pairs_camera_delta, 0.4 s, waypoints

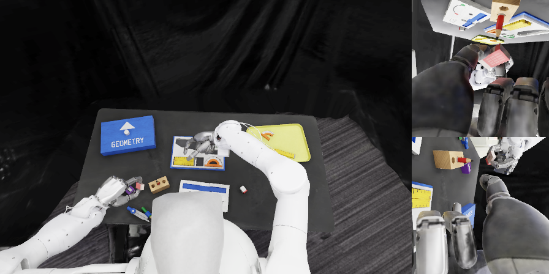R -75 85 1074, -62 78 8, 27 31 -91, 53, tips -51 -66 201, -49 -129 201, -22 -77 99, -3 -78 93, 16 -85 82. L -279 208 1025, 64 1 76, 8 -100 -6, 21, tips -46 77 196, -48 108 195, -28 75 100, -8 77 94, 9 86 86. Camera 1154, 0 -43 -90

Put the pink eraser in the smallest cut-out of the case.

R: position x=-34 y=+28 z=-18 rotation rx=-12.9 ry=-9.6 rz=+3.5 grip=+3 thumb thumb_x=+0 thumb_y=-1 thumb_z=+0 index index_x=+0 index_y=+0 index_z=+0 middle middle_x=+0 middle_y=+0 middle_z=+0 | L: position x=+65 y=-32 z=-1 rotation rx=+5.2 ry=+11.8 rz=-10.9 grip=-7 thumb thumb_x=+0 thumb_y=+0 thumb_z=+0 ring ring_x=+0 ring_y=+0 ring_z=+0 little little_x=+0 little_y=+0 little_z=+0
